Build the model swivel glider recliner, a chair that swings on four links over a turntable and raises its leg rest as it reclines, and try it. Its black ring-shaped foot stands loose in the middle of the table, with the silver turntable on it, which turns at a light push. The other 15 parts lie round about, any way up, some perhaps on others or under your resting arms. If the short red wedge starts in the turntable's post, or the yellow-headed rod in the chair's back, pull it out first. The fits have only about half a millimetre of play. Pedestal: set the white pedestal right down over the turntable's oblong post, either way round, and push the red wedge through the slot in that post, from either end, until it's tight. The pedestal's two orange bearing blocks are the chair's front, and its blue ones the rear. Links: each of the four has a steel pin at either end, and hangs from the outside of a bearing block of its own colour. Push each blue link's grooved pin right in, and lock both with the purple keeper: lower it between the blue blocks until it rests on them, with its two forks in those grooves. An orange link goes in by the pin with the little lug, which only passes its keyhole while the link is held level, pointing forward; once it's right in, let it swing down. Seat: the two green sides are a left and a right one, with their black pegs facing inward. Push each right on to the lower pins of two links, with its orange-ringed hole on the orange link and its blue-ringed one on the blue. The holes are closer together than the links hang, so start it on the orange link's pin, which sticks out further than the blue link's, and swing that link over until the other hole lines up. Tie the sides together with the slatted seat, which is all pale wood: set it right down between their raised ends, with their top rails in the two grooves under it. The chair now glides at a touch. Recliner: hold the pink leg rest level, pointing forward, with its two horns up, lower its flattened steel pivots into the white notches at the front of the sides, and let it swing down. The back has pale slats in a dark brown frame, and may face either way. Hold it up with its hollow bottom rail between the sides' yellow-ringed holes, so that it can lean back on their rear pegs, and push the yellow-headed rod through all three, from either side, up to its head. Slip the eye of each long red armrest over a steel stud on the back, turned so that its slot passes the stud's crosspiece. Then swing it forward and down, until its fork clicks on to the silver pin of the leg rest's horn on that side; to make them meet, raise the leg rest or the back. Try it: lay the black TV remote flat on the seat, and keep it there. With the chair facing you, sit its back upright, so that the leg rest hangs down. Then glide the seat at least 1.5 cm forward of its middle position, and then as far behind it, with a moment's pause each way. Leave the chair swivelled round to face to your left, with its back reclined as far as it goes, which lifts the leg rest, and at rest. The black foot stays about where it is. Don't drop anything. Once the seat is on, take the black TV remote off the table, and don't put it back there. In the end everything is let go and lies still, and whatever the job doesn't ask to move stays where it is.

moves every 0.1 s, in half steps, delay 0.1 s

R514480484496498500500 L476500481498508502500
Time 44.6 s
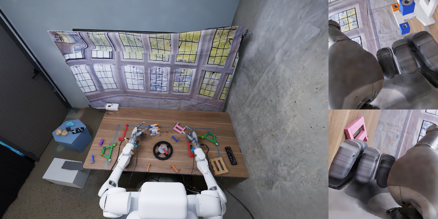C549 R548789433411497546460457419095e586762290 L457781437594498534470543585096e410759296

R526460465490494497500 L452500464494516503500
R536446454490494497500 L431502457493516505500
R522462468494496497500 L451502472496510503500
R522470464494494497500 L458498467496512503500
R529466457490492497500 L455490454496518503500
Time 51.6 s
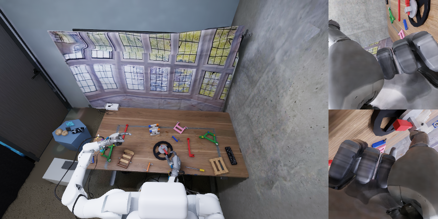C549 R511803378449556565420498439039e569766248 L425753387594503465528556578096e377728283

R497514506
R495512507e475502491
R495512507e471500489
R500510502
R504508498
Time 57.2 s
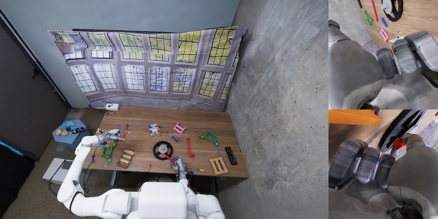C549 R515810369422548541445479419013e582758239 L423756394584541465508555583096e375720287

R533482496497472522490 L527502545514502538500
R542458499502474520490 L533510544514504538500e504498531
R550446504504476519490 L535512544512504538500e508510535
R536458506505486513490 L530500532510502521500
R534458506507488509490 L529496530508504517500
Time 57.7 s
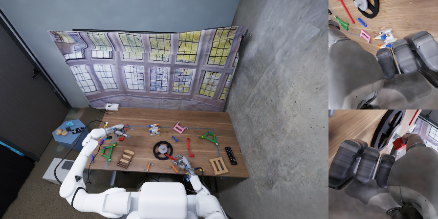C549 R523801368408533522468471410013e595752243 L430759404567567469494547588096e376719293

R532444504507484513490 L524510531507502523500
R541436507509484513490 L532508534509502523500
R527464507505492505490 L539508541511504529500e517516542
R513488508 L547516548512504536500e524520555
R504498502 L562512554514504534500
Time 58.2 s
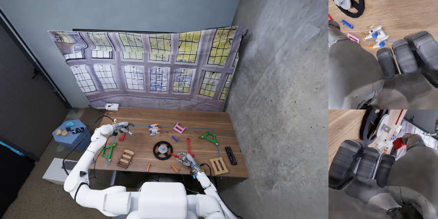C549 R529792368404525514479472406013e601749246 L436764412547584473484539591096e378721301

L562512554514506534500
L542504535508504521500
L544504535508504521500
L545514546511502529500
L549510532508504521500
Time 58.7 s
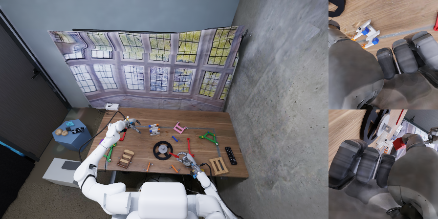C549 R529792368404525514479472406013e601749246 L445770423524595479477526594096e385724314

L553508532508504519500
L549516544509502525500
L560520541507504523500
L562518540506504521500
L559520543506502521500
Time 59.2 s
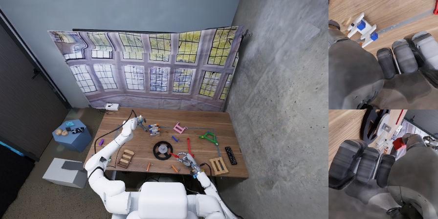C549 R529792368404525514479472406013e601749246 L456774432504599485475516595096e396725327

L565522544507504523500
L547514528504504515500
L547514528505502513500
L546522538506500519500
L564530540506502521500
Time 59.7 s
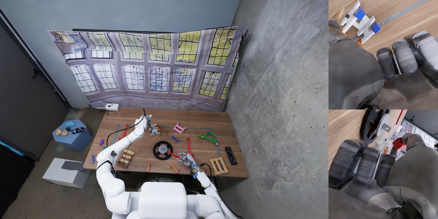C549 R529792368404525514479472406013e601749246 L467780440488599490473507596096e409726338

L549518526503504512500
L536522520503502510500
L523530523505500511500
L528538517503502510500
L525532513501502508500
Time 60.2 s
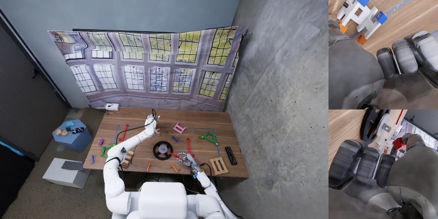C549 R529792368404525514479472406013e601749246 L476786446479597492474502597096e422726343

L519524512501500506500
L513514510
L505514505
L498514504
L496518500
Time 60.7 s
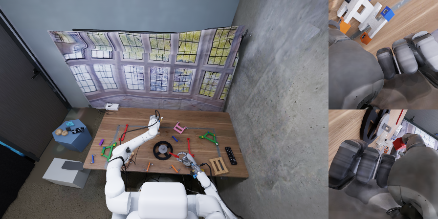C549 R529792368404525514479472406013e601749246 L479791448476597493474500597096e428727344

L496520498
L498520498
L496518500
L498512500
L498506500
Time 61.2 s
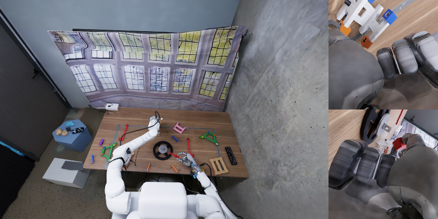C549 R529792368404525514479472406013e601749246 L479795448476597493474500597096e428729344

hold
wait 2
L494514499
L492524499
L492524497
L492520497
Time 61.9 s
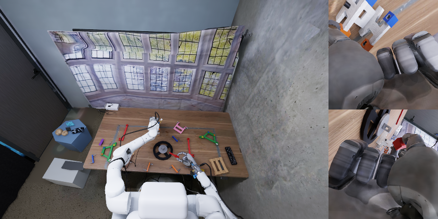C549 R529792368404525514479472406013e601749246 L478798448475597493475500597096e429730343

L496514500
L494516499
L494516499
L496510498
L498510498
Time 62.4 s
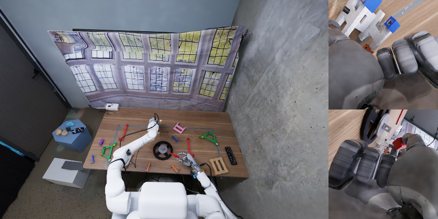C549 R529792368404525514479472406013e601749246 L476801447475597493474500597096e429731342

L498512500
L498510500
L498504500
L500498500500500502460
L500498500500500502460
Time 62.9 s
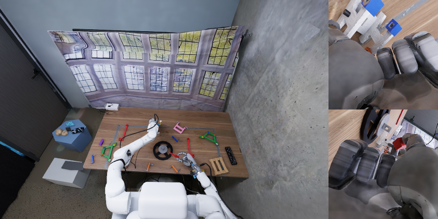C549 R529792368404525514479472406013e601749246 L476803447475597493474500597072e429732342

L500498502500500500460
L500498502502500500460
L500498502502500500460
L498498500500500500460
hold
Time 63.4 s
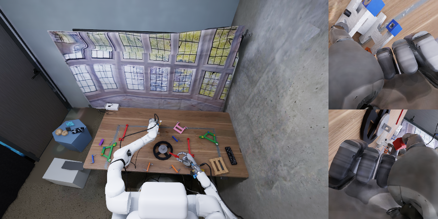C549 R529792368404525514479472406013e601749246 L476803447475597493474500597070e429731342

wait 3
L500486502
L500470502
L500444504
L497424506
L497446506
L497474508
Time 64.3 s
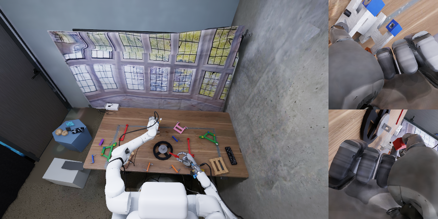C549 R529792368404525514479472406013e601749246 L477793447475597492475501597070e426729343

hold
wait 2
L509492473500514500490
L521484446498530498490
L513490457498522500490
L505492458498522500490
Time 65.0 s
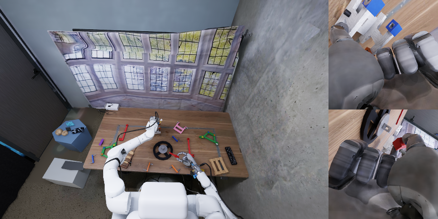C549 R529792368404525514479472406013e601749246 L480790440475597495488501599070e418727341

L516486448498530498490
L513490459498522498490
L507488461500522498490
L517484446500530498490
L524480432500538498490
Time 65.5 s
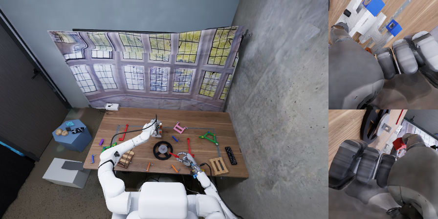C549 R529792368404525514479472406013e601749246 L485786429476597501512502599070e408726336

L520482434500538498490
L520480436502536500490
L519480438502536500490
L522480436502538500490
L519480438502536500490
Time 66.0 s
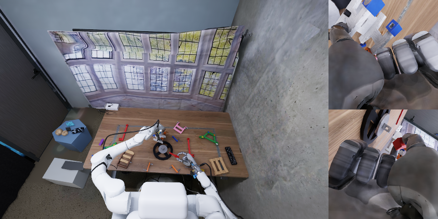C549 R529792368404525514479472406013e601749246 L491782412478597509544501590070e398723331

L519478440502536500490
L521476442504536500490
L512484467502522500490
L511490471502520500490
L514490469502522500490
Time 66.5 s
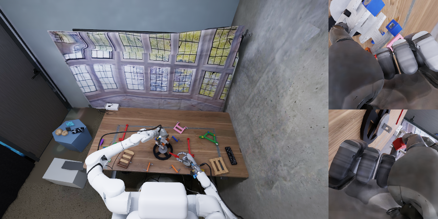C549 R529792368404525514479472406013e601749246 L495778400481597515564501576070e393720329

L514492465502522502490
L509494479502514500490
L505506489500506500490
L501516494500502500490
L503520494
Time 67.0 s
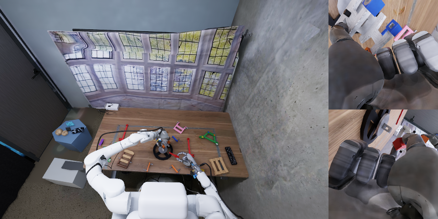C549 R529792368404525514479472406013e601749246 L498778395482597519573500568070e392719328

L503522494500504500490
L502520496
L503518494
L505518495
L505514495498502500490
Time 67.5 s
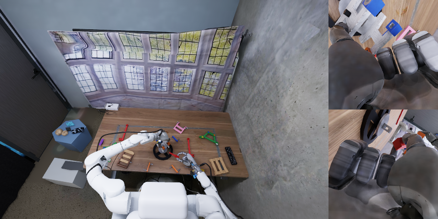C549 R529792368404525514479472406013e601749246 L498782394482596520575500567070e393720328

L504508497
L502502498
L504500498
hold
hold
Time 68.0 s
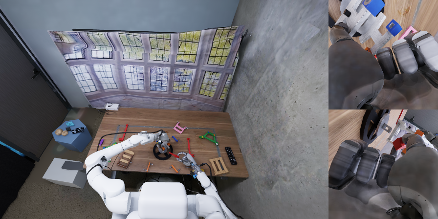C549 R529792368404525514479472406013e601749246 L498783394482597519575500566070e393720328

hold
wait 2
L500506500
L500512502
L498514502
L498512500
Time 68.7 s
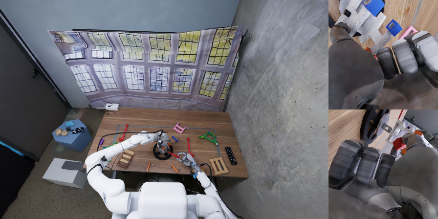C549 R529792368404525514479472406013e601749246 L498784394483597519575500566070e393721328

L498508500
L500508500
L500508500
L500508500
L498510500
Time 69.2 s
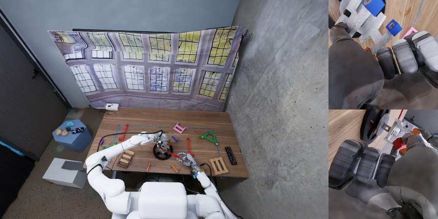C549 R529792368404525514479472406013e601749246 L498786394483597519575500566070e393722328

L498516500
L498520500
L498518500
L494518499
L494516499
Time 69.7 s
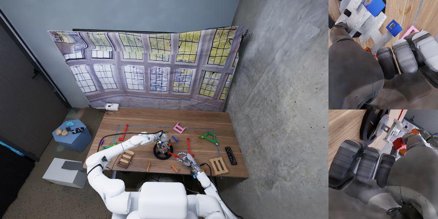C549 R529792368404525514479472406013e601749246 L499787394484597520575499566070e394722328

L496510498
L496506498
L496506498
L496506498
L498504498
L498504498
L498504498
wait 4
L498510500
L498518500
L498516500
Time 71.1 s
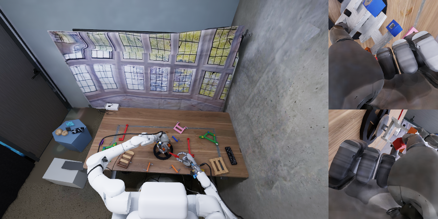C549 R529792368404525514479472406013e601749246 L498789394483597520575500566070e394723327

L500516500
L500516500
L500516500498500498490
L500514502
L502514502
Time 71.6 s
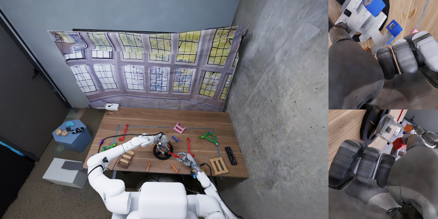C549 R529792368404525514479472406013e601749246 L498793394483597519575500566070e394724327

L502514502
L502508500
hold
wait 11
L500502500500514498490
L500500498500528500490
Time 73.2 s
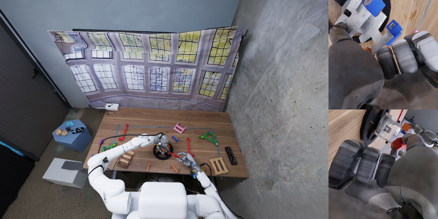C549 R529792368404525514479472406013e601749246 L498794395484597520577500564070e395724328

L498500500500534500490
L500500500500536500490
L500502500500536500490
L500502500500536500490
L500500500500536500490
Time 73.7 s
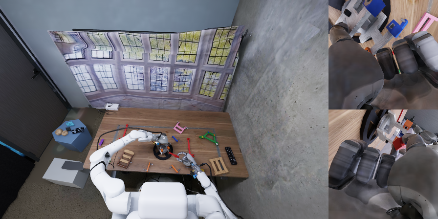C549 R529792368404525514479472406013e601749246 L497794394490597523591499540070e399720333

L500502500500536502490
L500502500500536502490
L500502500500536500490
L500502502500536500490
L502502500500536502490
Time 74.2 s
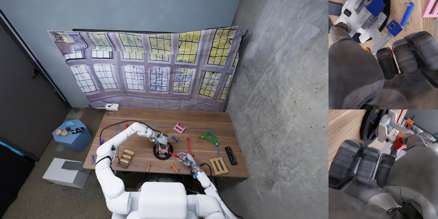C549 R529792368404525514479472406013e601749246 L496794395499597526600499507070e409716342

L504502500500520502490
L504502500500506502490
hold
hold
hold
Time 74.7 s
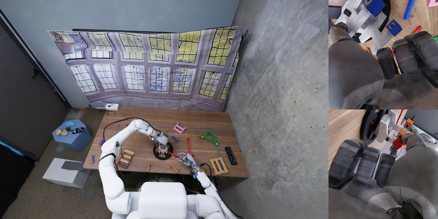C549 R529792368404525514479472406013e601749246 L496794395501597525600500499070e414714346

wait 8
L502502498500502500527
L502502498500502500527
L502502498500502500522
L506492501
L506492503
